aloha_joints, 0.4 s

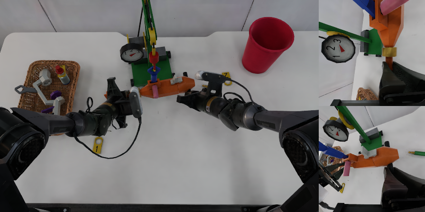R joints 23 104 -41 -21 -16 47, 376 -119 114, 60 41 -69, 11 -90 -43, 14. L joints -33 113 -44 -23 -26 80, 389 93 97, 72 -27 -64, -69 -17 -70, 16. Camera -8 -24 853, 43 1 -90, -1 -100 -2
[-0.582, 1.970, -0.764, -0.394, -0.462, 1.391, 0.16, 0.394, 1.813, -0.724, -0.374, -0.284, 0.824, 0.14]

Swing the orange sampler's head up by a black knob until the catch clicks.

[-0.576, 1.970, -0.753, -0.344, -0.477, 1.348, 0.00, 0.307, 1.845, -0.699, -0.645, -0.429, 1.076, 0.00]
